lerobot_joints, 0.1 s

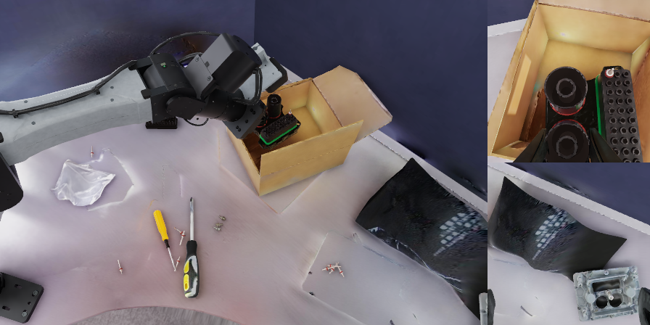R joints -13 77 98 -85 -5 -11, 270 -446 299, 45 -1 -89, -2 -100 1, 98. L joints -45 125 116 -42 -6 -6, 417 4 171, 53 -38 -76, -60 -80 -1, 27. Camera -24 -103 811, 46 14 -88, 29 -96 0
{"right_j1.pos": -12.8, "right_j2.pos": 76.7, "right_j3.pos": 97.9, "right_j4.pos": -84.6, "right_j5.pos": -5.0, "right_j6.pos": -10.5, "right_grip.pos": 100, "left_j1.pos": -45.4, "left_j2.pos": 124.7, "left_j3.pos": 116.5, "left_j4.pos": -41.8, "left_j5.pos": -6.0, "left_j6.pos": -6.3, "left_grip.pos": 28}

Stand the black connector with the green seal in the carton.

{"right_j1.pos": -12.8, "right_j2.pos": 76.7, "right_j3.pos": 97.9, "right_j4.pos": -84.6, "right_j5.pos": -5.0, "right_j6.pos": -10.5, "right_grip.pos": 100, "left_j1.pos": -44.2, "left_j2.pos": 131.6, "left_j3.pos": 128.0, "left_j4.pos": -46.0, "left_j5.pos": -3.1, "left_j6.pos": -3.4, "left_grip.pos": 24}
